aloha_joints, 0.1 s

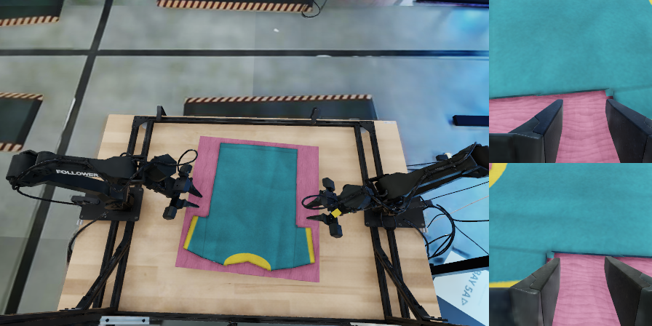R joints 16 51 28 -17 9 12, -52 -178 147, -5 76 -65, 100 2 -5, 31. L joints 5 51 29 -20 14 8, -22 179 146, -18 -73 -66, -98 20 5, 31. Camera -304 27 1034, 43 0 -90, 2 -100 0
[0.086, 0.882, 0.499, -0.355, 0.241, 0.142, 0.38, 0.282, 0.896, 0.483, -0.303, 0.161, 0.208, 0.39]

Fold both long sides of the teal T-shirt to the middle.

[0.012, 0.867, 0.483, -0.337, 0.176, 0.098, 0.40, 0.351, 0.929, 0.499, -0.303, 0.221, 0.247, 0.40]
